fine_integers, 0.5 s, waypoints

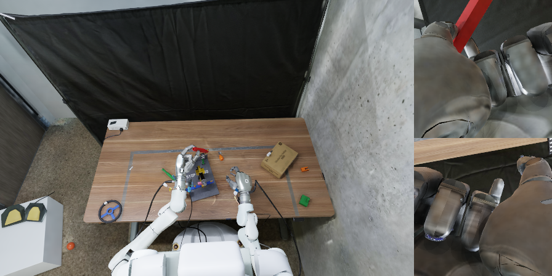R 490 -131 171, 61 41 -68, -75 58 -33, 28, tips -42 -145 231, -39 -181 233, -13 -144 130, 6 -146 130, 25 -150 123. L 536 41 375, 50 -83 25, 87 48 -15, 13, tips -33 151 233, -33 171 232, -12 143 138, 9 144 134, 28 149 125. Camera -86 2 1391, 56 -1 -83, -4 -100 -2
49023,-13119,17120,-11569,20025,641,2798,-4185,-14540,23149,-3941,-18142,23276,-1332,-14416,13035,598,-14567,13009,2471,-15049,12271,53565,4148,37467,5879,12572,-9990,1309,-3295,15058,23264,-3337,17086,23188,-1212,14296,13799,862,14394,13362,2837,14936,12541

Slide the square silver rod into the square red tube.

49818,-21729,5381,-12266,24247,2459,3072,-4184,-14544,23148,-3934,-18118,23270,-1332,-14417,13035,598,-14568,13009,2471,-15049,12271,53566,4143,37451,5874,12566,-9999,0,-3295,15056,23265,-3335,17085,23187,-1212,14296,13800,866,14385,13373,2832,14947,12531
